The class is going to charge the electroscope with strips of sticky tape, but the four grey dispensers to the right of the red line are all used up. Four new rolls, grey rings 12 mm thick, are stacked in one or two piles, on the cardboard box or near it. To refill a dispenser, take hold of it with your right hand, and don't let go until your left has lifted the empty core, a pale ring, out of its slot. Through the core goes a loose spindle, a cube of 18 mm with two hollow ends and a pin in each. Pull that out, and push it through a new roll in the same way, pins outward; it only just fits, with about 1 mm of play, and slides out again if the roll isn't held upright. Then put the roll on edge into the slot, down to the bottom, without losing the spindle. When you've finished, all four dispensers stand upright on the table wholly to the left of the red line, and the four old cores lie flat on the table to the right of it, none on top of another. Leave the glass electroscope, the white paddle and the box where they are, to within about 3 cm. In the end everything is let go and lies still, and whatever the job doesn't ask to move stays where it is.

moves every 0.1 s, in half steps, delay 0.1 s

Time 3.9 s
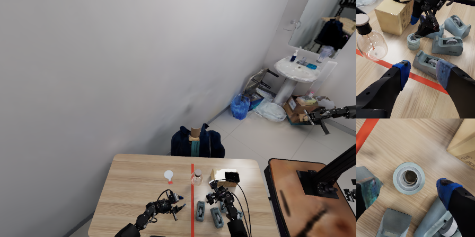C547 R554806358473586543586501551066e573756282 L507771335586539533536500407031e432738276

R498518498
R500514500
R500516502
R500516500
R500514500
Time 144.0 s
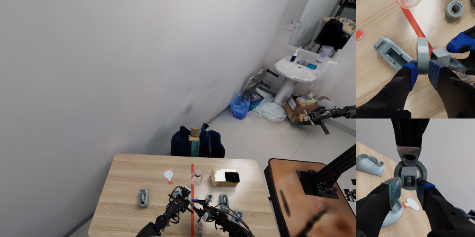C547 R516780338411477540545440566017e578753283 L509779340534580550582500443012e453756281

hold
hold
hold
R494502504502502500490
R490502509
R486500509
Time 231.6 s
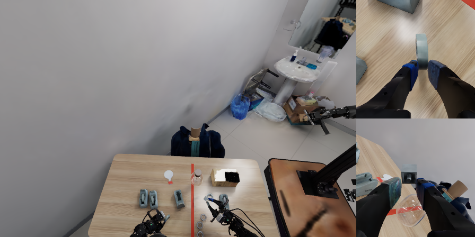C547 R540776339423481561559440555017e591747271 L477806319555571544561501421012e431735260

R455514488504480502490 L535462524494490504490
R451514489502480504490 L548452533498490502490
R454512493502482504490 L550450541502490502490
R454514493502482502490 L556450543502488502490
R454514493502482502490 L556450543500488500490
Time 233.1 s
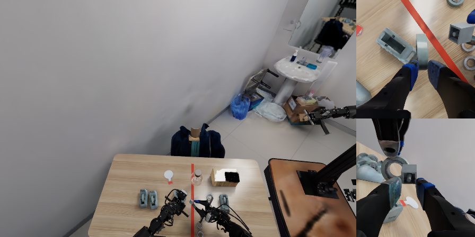C547 R519781337411476539546440566017e577754282 L504782337537580547578501438012e447753276

R494500502 L513488509500498500490
R492500504 L513490509
R492500504 L513488511500496500490
R494502502 L513488509
R496502502 L508492506
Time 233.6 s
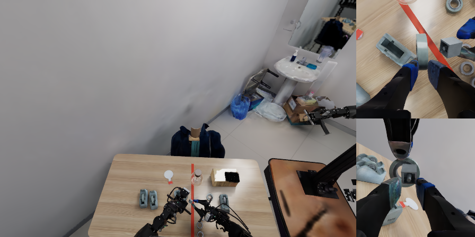C547 R518781338411475539546440565017e577754283 L507780339535580548580501440012e450755279

L504496504
hold
hold
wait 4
R490506509
R483510515
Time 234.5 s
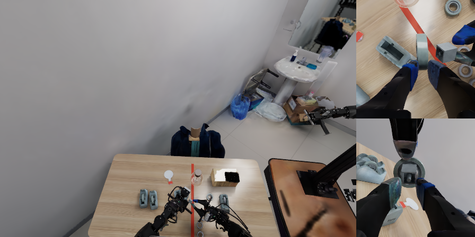C547 R517782339411476539545440566017e576754283 L508779340535580548580501440012e451755280

R483506513
R488500507
R490498505
R492498506
R492500506
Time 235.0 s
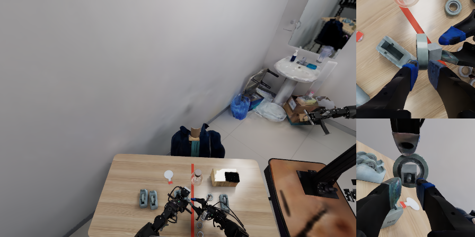C547 R514783341411476540545440566017e572755286 L508779340535580548580501440012e451755280

R496502506500502498490
R496504504498504498490
R496502502491512488490
R496498502485520479490
R498492496483522477490 L506500494
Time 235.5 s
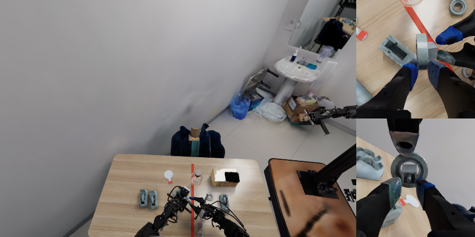C547 R512783343412483545545440565017e573755285 L506780340533580549581503441012e451755281

R498492494483524477490 L506500494
R498494494491514486490 L502500496
R498496494498504496490 L500500500
hold
hold
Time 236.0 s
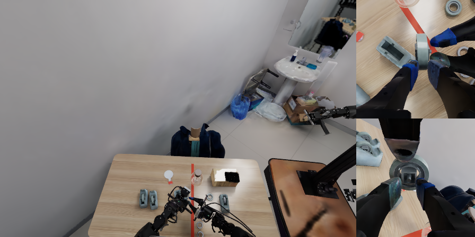C547 R512782343417498556546439565017e582752278 L507779340535580548580501440012e451755281

hold
hold
R504500496
R506500494
R506500496500500500517
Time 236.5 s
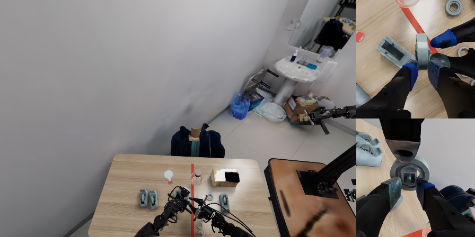C547 R512782342417498556546440565017e582752278 L507779340535580548580501440012e451755281

R504500500500500500517
R502500500500500500512
hold
hold
hold
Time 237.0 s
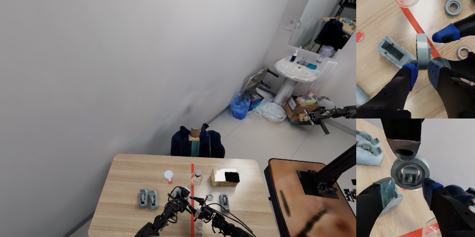C547 R512783342418499557546440565031e583752278 L508779340535580548580501440012e451755281

hold
R502500500
R506500498
R508500496
R510500493
R513498489 Le488492509
R517498487 Le489490511
R533500480498502500500 L494502502500498504490
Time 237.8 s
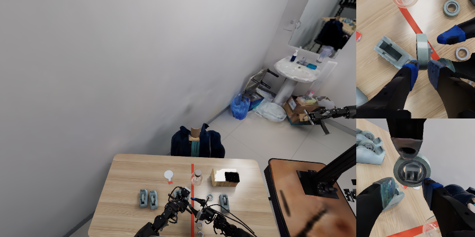C547 R514783340417499556545439566031e585751276 L508779339536580548580500440012e451755281

R545500476 L494502506502494502490
R547502485490510501500 L492510508500486500490
R542504496484518501500 L493518510498482500490
R534504508478524503500 L493526510496476500490
R531508514474526501500 L493530512496470500490
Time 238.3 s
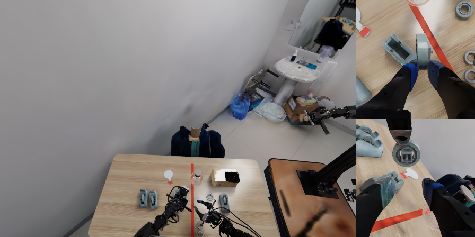C547 R524783337422503563551445566031e590748271 L505781342528580552586503449012e451755281

R527506519472526502500 L493532512494468498490
R527504519472526504500 L495532512494468498490
R527504519472526504500 L495530512494468498490
R527506517472526502500 L497528512492468498490
R527504517474526501500 L497526512490470501490
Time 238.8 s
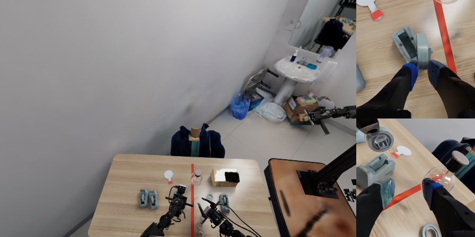C547 R531785342439519577568463563031e593746268 L502789346512583555597502476012e458758281

R527502519474528503500 L499524514490470501490e556518501
R527502521474528503500 L499518520492470498490e564518499
R527502521474528503500 L501520516490468495490
R527502521474528501500e492508494 L501524510488470495490
R527502521474528501500e490510499 L497520516490470497490
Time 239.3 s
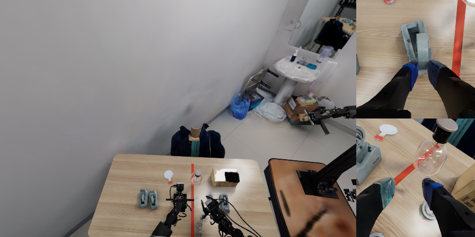C547 R539788346458539582582478553031e593745267 L500795349498588548600502502012e469761282

R525500521474528505500 L495512520494474498490e550502507
R523502521474528505500 L497508518496478498490e552502503
R525498525476528503500 L507508510496484494490
R523496525476528503500 L506506506498490496490
R523496527476528503500 L500498508
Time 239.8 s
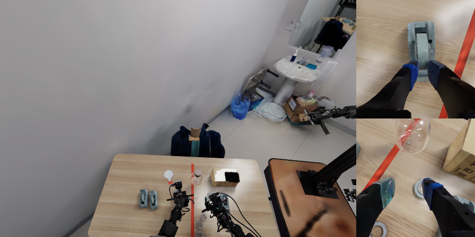C547 R546790350477559578593490535031e591747269 L499799352490590542598501520012e478761283

R523496527476528503500 L500496506
R523504527476528503500 L500494506e514500497
R523512525476528503500 L500496506e516500495
R515538521478524503515 L504498502
R509558522480522503515e451528523
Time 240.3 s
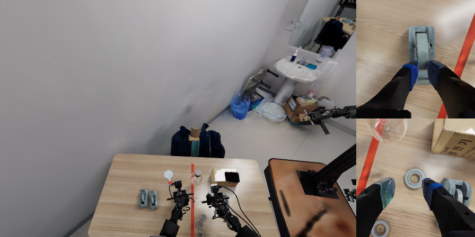C547 R552793354493574566599497513034e587750276 L499798353490590543598501522012e480761283

R505554512482518503509e455526514
R498548506486514503515
R498546506488510503514
R498544506490510503508
R496534508494508500500
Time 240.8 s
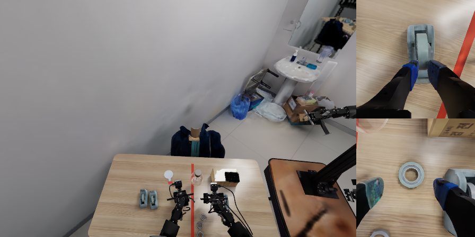C547 R554806356500583556600499500059e578754280 L499798353490590543598501522012e480761283

R496526506494506500500
R498518506496504502500
R498514506496504502506e476510501
R496516502496504500506e476510501
R494518500496504502500
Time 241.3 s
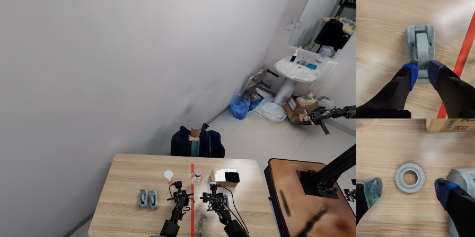C547 R554811358503584554600500496063e574755282 L499798353490590543598501522012e481761283

R498520498494504502500
R498516502
R496508504
R496502504
R496500502
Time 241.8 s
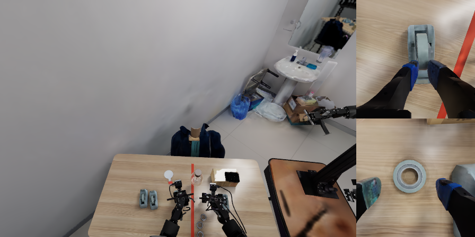C547 R554815357504586551600500493064e571756282 L499798353490590543598501522012e481761283

R496500502
R496500502
hold
hold
hold
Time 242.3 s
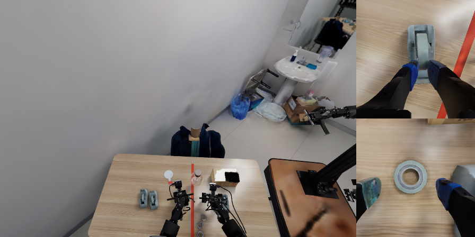C547 R554815357503586551600500493064e571756283 L499798353490590543598501522012e481761283

L500508500496502500490
L502514500494502500490
L502516502494500500490
L502512506496500498490
L500510506496500498490
L500510506496500498490
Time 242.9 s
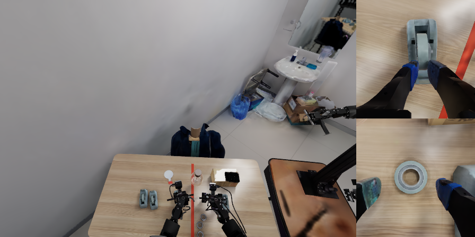C547 R554815357503586551600500493064e571756283 L499802352490592538598502521012e481761284

L502504506
L500500506
L500496506
L500496504
L500496504
L500498504
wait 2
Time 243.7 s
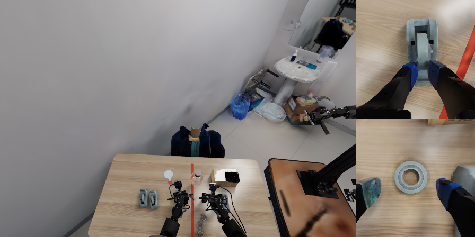C547 R554815357503586551600500493064e571756283 L499803353491593537598502521011e481761285

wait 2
L498504502498502500490
L498506502498504500490
L498508502498502500490
L498510500496500498490
L498510500
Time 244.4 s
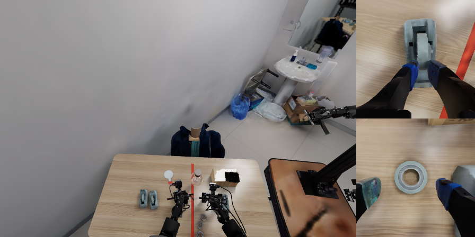C547 R554815357503586551600500493064e571756283 L499804353492593535598501519011e481761285

L498510502496500500490
L500506500
hold
hold
hold
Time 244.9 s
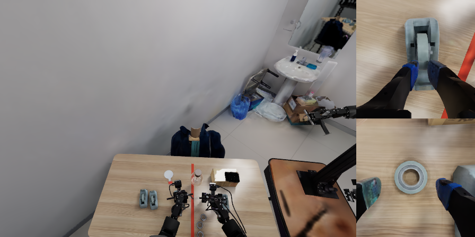C547 R554815357503586551600500493064e571756283 L499806353492594533598502519011e482760286

hold
L500506500498498498490
L502512500496494498490
L502512500498494498490
L506508502498496498490
L506510500496498498490
L506508500
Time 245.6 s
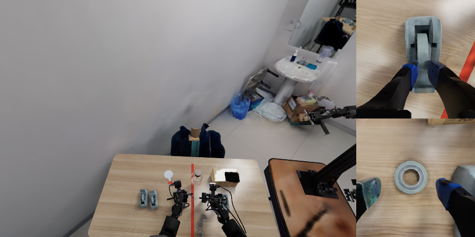C547 R554815357503586551600500493064e571756283 L499808354492595531598501522011e482760287

L504506498
L504504496
L502504496
L502506494
L502504496
L502504496
L502502496
L502502496
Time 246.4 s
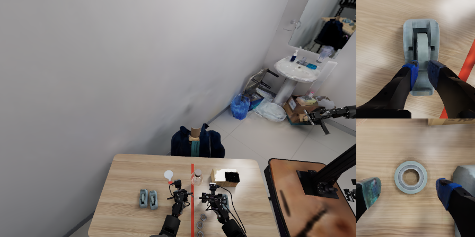C547 R554815357503586551600500493064e571756283 L499808355492595531597501522011e483760288

L502502496
L502502496
L500502496
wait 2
R502510502 L500502498498500500520
R502522504 L500502498498500500520
R502530502 L500500502500498500535
R500530502 L499492510504494502522
R500526502 L499496510504494502530
R500520500 L498502508504498500519
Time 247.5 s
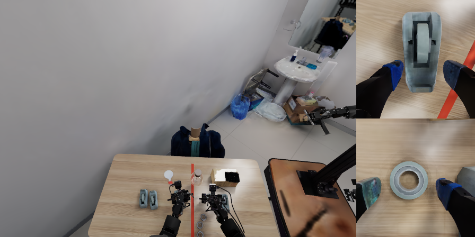C547 R554820358503586551600500494064e569756284 L500809353492596528597501524053e483760288

R500510500 L498508506502500500510
L498514506
L498518504
L498518506
L498514506
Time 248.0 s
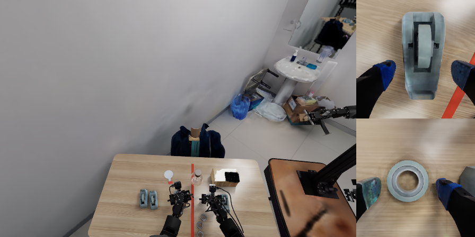C547 R554822358503586551600500493064e568757284 L499813353491595529597501525067e484760288

L500512504
L500508506
L500508506
L500510506e492498508
L500508508e490498509
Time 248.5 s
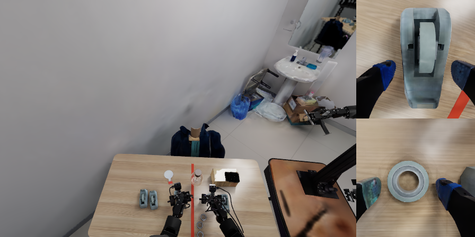C547 R554822358503586551600500493064e568757284 L500817352492596528597500525067e484760288

R500500500500500500460 L497500510504500504460
R498500500500500500460 L489496511504498504460
R500500500500500500460 L497494510504502502460
R500500500500500500460 L499494510504502500460
R500500500500500500460 L498496508502502500460
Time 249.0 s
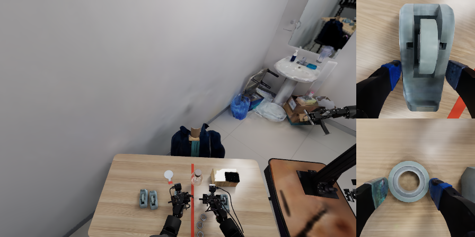C547 R554822358503586551600500493047e568757284 L500818352492596528597501526052e484759288

R500500500500500500460 L498496508502502500460
L500496508
L500494508
L498496508
L498496506
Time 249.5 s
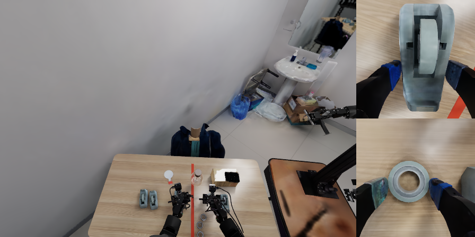C547 R554822358503586551600500493047e568757284 L500818353492596528597500525052e484759288

L498496504
L498498502
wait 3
R500494500 L498492502
R500490500 L498488502
R500476500 L484484499
R502466496500500498490 L472482494
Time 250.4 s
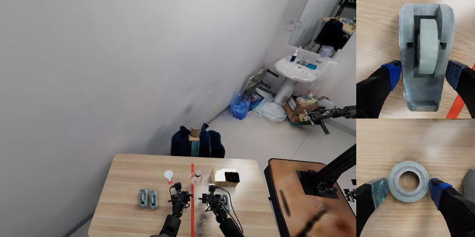C547 R553821359502586551600501494047e568757284 L500816353493596529597500525052e483760288

R504452496506496496490 L445486489500498502490
R502446492508494496490 L429496482
R502458492506494496490 L437502483
R501450490510492493490 L437506481
R501438486512490491490 L437506481498496500490
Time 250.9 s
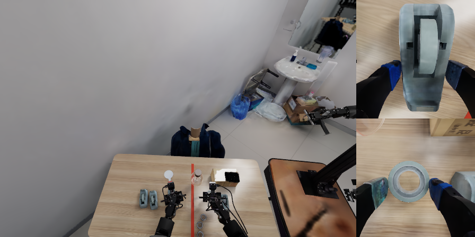C547 R553809358502583556600500497047e573756281 L487813352492595530597500525052e475761285

R499448488510492495490e515502473 L445508483
R499448488512490495490e510502471 L459512486
R499440484514490493490 L473516489
R493454488510490495490 L481512491
R498464492512490493490 L487514491
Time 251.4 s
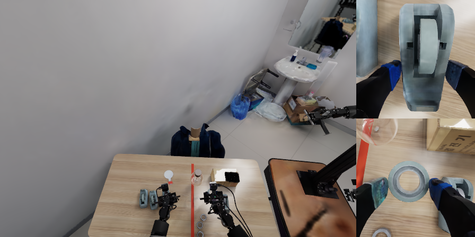C547 R552794356501576565600494505047e578755275 L478814350491595530596500527052e470761282

R495464490514488491490 L498518492
R489464491520484491490e508500471 L500520492
R488472493522482491490e504502470 L500518492
R487480491520484491490 L500512494
R487480491519484489490 L502510494
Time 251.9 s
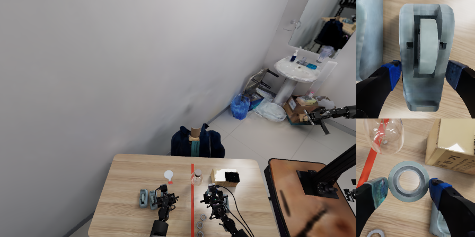C547 R551786356498565576598485515047e581754271 L476816350490595530596502527052e470761282

R486478493519482489490 L502506496498500498515
R483480491520480491490 L502506496498500498515
R486480493521482489490 L502504496500500498514
R487482491519482489490 L504506492
R483482491519482489490 L504490492
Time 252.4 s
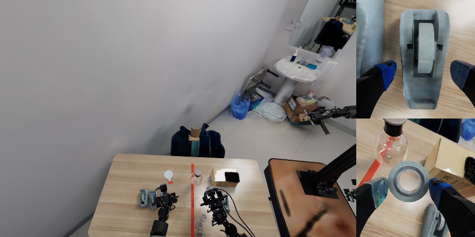C547 R548780355491550586593473525047e584753267 L476816351490595531596502527066e470761282

R486478493521482489490 L504474492498504496500
R486482493518484491490 L502448496504508498500
R488484493516486491490 L496434496508510498500
R490488493514488493490 L496442496506510500500
R485488491516486493490 L504452494510516497500
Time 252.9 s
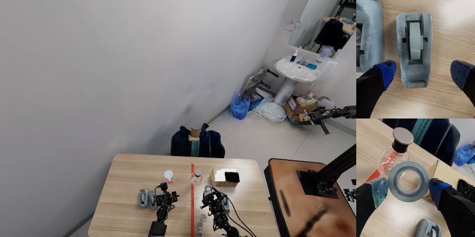C547 R545775355483535592587461531047e587751265 L478805350496594534598497522066e467761280

R483488491517484489490 L511454489514524495500
R481494487519482489490 L517464483518530493494
R479500485519482489490 L519474481518532493494
R479508481517484489490 L521480477518532493493
R477508481519484489490 L521478479518532491500
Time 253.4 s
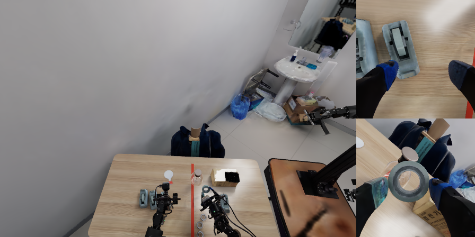C547 R540771353472520594578449535047e588750263 L483795349511588546599489497060e462760274

R477508481519484489490 L519480479518532491494
R475508483519484489490 L519480479518532493495
R475506483521484489490 L521480477518532493494
R475508483521484489490e488510493 L521478479518534493500
R473506481520484491490e485510491 L519480479518532493494
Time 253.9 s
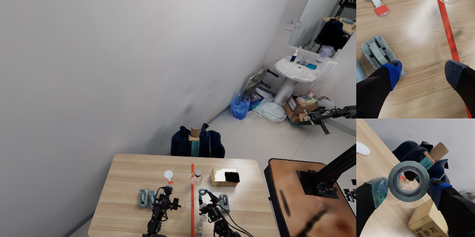C547 R534772349459506591567434534047e588750263 L490788345534576555593483466051e457759266

R475506483520486491490 L519480481518532493500
R477506483520484491490 L523480479518532493494
R475506483520484491490 L521478481518532493500
R473504485522484491490 L523478481518532493494
R473502485524484491490 L521478481518532493500
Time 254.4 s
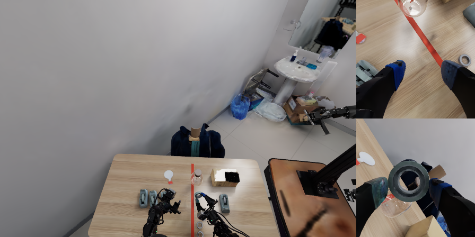C547 R527773344446494584556423531047e585752263 L497782341556563554577485438043e451756263

R475502485521484489490e480514497 L523478481518534493494
R473502485521484489490e478514495 L521480483518532493500
R477502487520486493490 L519482485516530493495e461476516
R479506487518488493490 L517484485514528493500e457472520
R486502493514492493490 L511490487510522497500
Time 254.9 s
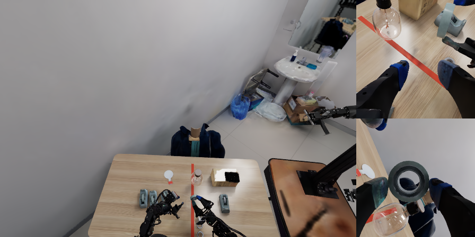C547 R521773341434484573546414523047e582754263 L503775338575548546556491418035e446752264

R488500493512492495490 L510492491510518499500
R490498493510492497490e482510493 L512492491508516498500e475480519
R490500495508494498490e479510489 L510492493508514498500e469474522
R494500498506498498490 L504496494506514500500
R494504494 L502498496506510502500
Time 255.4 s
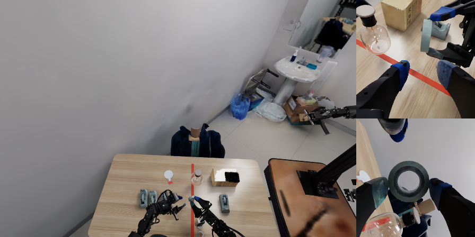C547 R518773339429480567541410517047e579756264 L506772335583541538543497410034e440748268

R494502494506496498490 L506498496506510500495
R494500494508496498490 L508494494506512498495e479478521
R496500498e486506493 L506498498504508500500e479478519
R496498498e487506491 L496504500
L496504502
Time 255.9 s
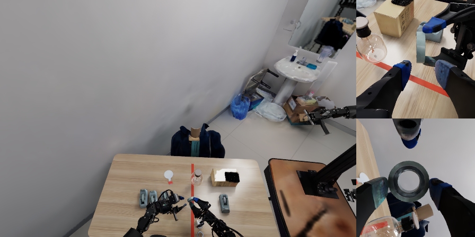C547 R517773338426479564539409514047e577757264 L508770335586538533536501407029e437745271

L496504500
L498504498
L498504498
L498504498
hold
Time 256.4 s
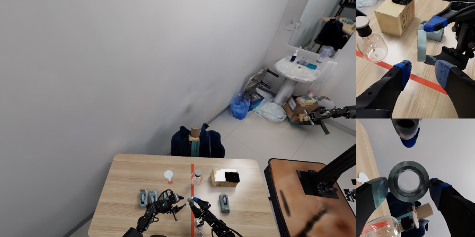C547 R517773338427479564539409515047e577757263 L508770335586539533536501407029e437745272

hold
L508506504
L516508505
L516504507
L516500505e491490521
L514502507e487484525
L512504505
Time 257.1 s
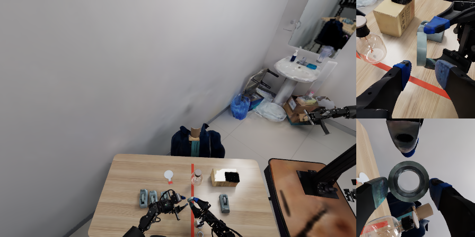C547 R516773338426479564539409515047e577757263 L511772335586539533536500407029e438745274

L509500510
L510500507
L514504505e499494516
L512502503500500498471e497492516
L504498502500500498471
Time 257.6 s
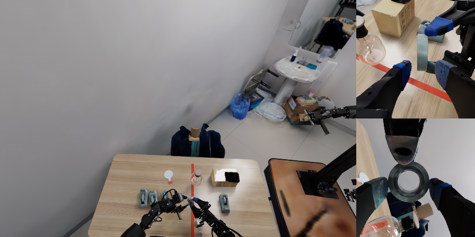C547 R516773338426479564539409515047e577757263 L513774336585540533536501407023e437744277

L498494504500500500485
L502494500500500498490
L502494502500500498490
L502496500500500498490
L502496502
L500496502
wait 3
R500500502500500500515
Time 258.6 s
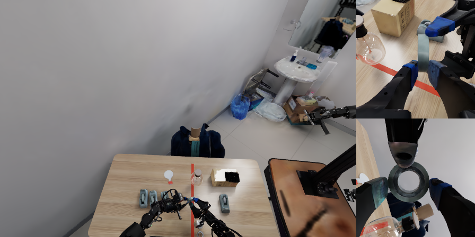C547 R516773338426479564539409515047e576757263 L513774337585540533536500407011e437744278

R500500502500500500515
R502500500498500500513
L498506498
L498506498
L500504498
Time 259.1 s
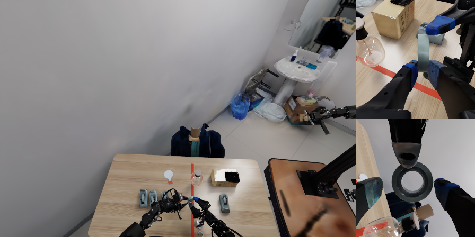C547 R516773338426479564539409515061e577757263 L513773337586538533536499407011e437744278

hold
R504500492
R505500484
R516502471496502502500
R526502467494506504500
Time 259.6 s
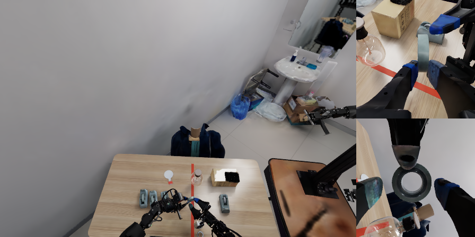C547 R517773336426479564540410516061e577757261 L513773337586539533536500407011e437744278

R537504478484512509500e499492450 L496504498e488484509
R544506492477518513500e493494450 L494506496500498502490e486480509
R548504503473522518500 L484514495498498506490
R542504504471522520500 L480516493498496506490
R546504507471522518500 L473528487496496506490
